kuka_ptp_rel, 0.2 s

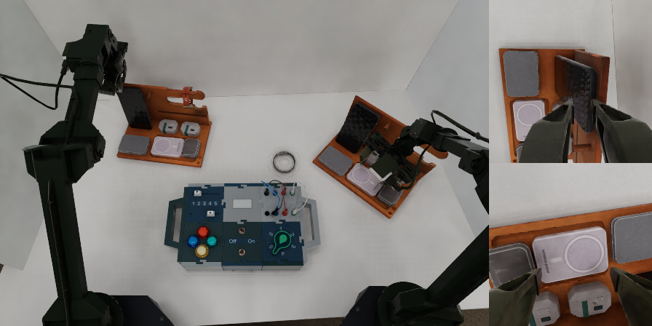R joints -12 18 26 15 44 -153, 365 -359 78, 5 17 -98, 78 61 14, 68. L joints 4 50 -50 5 80 -82, 601 337 194, 17 14 -98, 98 -15 15, 15. Camera -3 -1 871, 46 0 -89, -3 -100 -2

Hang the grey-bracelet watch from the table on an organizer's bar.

R: PTP_REL {A1 1.34, A2 0.46, A3 -0.20, A4 2.91, A5 0.86, A6 0.71}
R: GRIP(54.8)
L: PTP_REL {A1 0.09, A2 -2.08, A3 3.56, A4 0.01, A5 -1.47, A6 -0.08}
L: GRIP(14.1)
